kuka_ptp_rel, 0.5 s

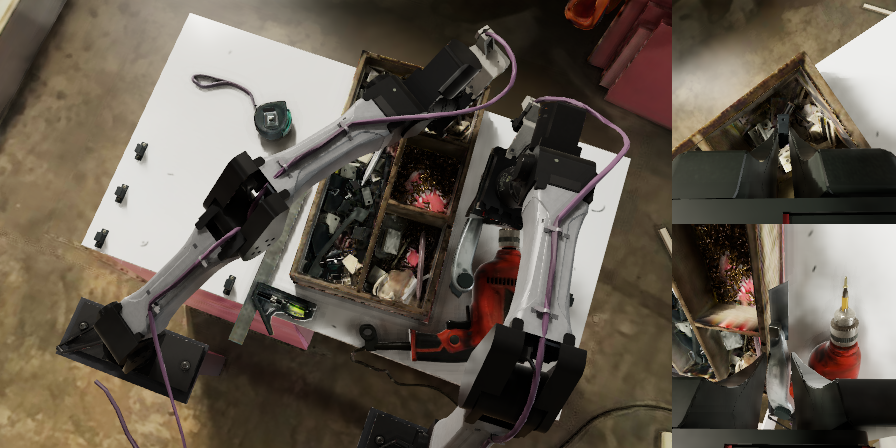R joints 3 110 94 -64 -14 3, 367 -186 116, 15 26 -95, 5 -97 -25, 25. L joints -33 150 138 -36 -1 0, 538 -90 52, 57 -34 -75, -53 -85 -2, 10. Camera 55 -72 1112, 22 8 -97, 35 -94 0

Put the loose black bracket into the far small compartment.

R: GRIP(0.0)
L: PTP_REL {A1 0.09, A2 1.82, A3 1.82, A4 -0.20, A5 0.24, A6 0.11}
L: GRIP(0.0)
